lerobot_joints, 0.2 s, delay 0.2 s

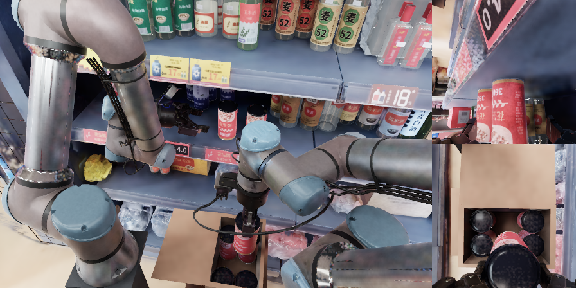R joints 126 -117 153 -126 -90 132, 101 -58 -298, 0 0 -100, 100 -8 0, 66. L joints 72 -58 142 -232 -137 25, 431 91 -220, 32 -88 -35, 94 34 -1, 88. Camera -328 -6 373, 74 6 -67, 8 -100 0
{"right_j1.pos": 126.4, "right_j2.pos": -117.1, "right_j3.pos": 152.8, "right_j4.pos": -126.1, "right_j5.pos": -89.6, "right_j6.pos": 132.0, "right_grip.pos": 75, "left_j1.pos": 71.7, "left_j2.pos": -57.9, "left_j3.pos": 141.5, "left_j4.pos": -232.0, "left_j5.pos": -137.3, "left_j6.pos": 24.9, "left_grip.pos": 100}

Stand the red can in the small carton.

{"right_j1.pos": 127.0, "right_j2.pos": -110.5, "right_j3.pos": 155.7, "right_j4.pos": -135.2, "right_j5.pos": -89.9, "right_j6.pos": 133.1, "right_grip.pos": 29, "left_j1.pos": 70.2, "left_j2.pos": -57.1, "left_j3.pos": 140.6, "left_j4.pos": -232.7, "left_j5.pos": -136.1, "left_j6.pos": 23.8, "left_grip.pos": 100}
